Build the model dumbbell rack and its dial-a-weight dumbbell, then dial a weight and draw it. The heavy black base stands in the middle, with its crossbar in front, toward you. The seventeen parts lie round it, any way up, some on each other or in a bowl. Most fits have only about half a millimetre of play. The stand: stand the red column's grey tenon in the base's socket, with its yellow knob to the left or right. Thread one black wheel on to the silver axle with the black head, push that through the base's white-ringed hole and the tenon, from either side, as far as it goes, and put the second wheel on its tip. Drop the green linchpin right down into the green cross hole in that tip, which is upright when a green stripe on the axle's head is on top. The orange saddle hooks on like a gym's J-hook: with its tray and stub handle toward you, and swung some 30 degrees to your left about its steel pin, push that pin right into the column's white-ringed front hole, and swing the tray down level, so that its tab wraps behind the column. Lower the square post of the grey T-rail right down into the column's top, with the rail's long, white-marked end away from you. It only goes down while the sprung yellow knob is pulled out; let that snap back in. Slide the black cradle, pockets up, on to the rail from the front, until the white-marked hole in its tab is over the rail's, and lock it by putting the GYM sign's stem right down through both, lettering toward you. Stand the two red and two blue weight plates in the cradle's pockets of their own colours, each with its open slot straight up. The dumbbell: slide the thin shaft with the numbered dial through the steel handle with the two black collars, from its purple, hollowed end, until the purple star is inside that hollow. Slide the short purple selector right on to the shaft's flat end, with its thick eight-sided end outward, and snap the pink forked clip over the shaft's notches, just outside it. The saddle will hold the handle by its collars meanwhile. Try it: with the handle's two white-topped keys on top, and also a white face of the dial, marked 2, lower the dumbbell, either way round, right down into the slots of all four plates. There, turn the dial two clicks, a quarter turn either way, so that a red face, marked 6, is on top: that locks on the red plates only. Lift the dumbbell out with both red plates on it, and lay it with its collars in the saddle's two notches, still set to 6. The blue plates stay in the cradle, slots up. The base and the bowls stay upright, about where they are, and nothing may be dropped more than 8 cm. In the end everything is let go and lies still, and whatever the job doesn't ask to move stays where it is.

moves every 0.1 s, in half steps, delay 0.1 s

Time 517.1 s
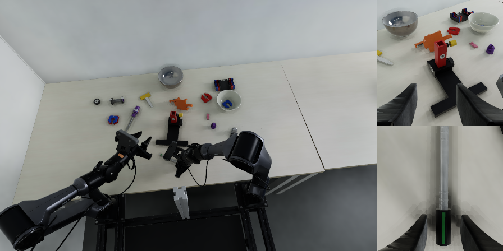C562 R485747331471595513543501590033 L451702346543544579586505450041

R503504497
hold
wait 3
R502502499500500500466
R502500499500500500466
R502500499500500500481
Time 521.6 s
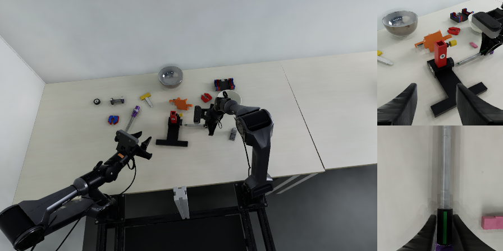C562 R518745382478597508507493600015 L451702346543544579586505450041

R506506515494502502490
R506504510
R505504507496504502490
R505504502
R505504502
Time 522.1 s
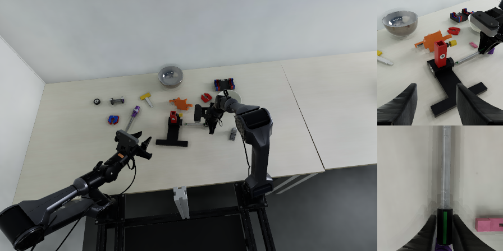C562 R518745384477597507506494600015 L451702346543544579586505450041

R504504500496504500490
R504504500496504500490
R505502502
R503502503
R504502500
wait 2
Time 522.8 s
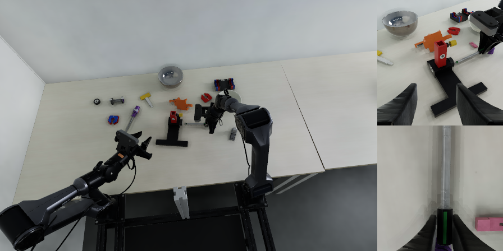C562 R518745384477597506507496600015 L451702346543544579586505450041

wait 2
R494500502
R488500503501498502490
R486498503
R486498502
R483498501
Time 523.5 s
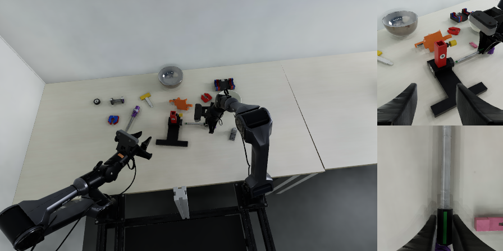C562 R518746384477597506508496600015 L451702346543544579586505450041

R483498501
R480498499
R480498499
R480498498
R481498497
